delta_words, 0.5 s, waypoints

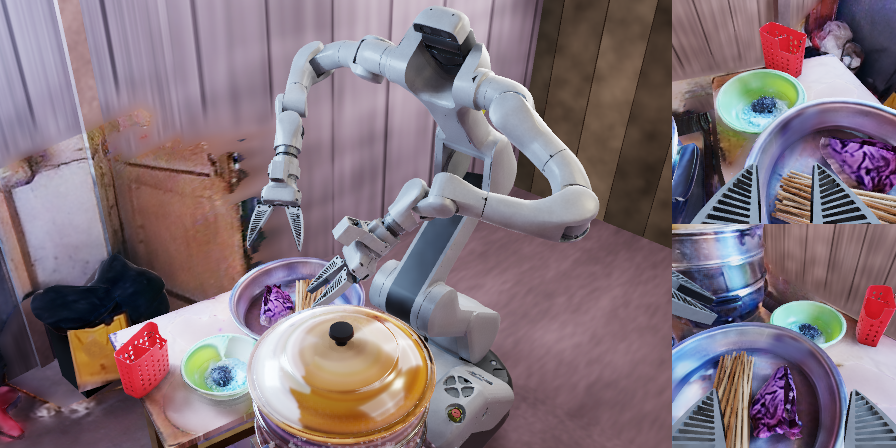R -157 1093 1503, -10 59 -80, -99 0 12, 119. L -47 1100 1310, -70 70 -16, -22 0 98, 50. Base. Camera 1274, 0 56 83, 100 0 0

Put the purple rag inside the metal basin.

done
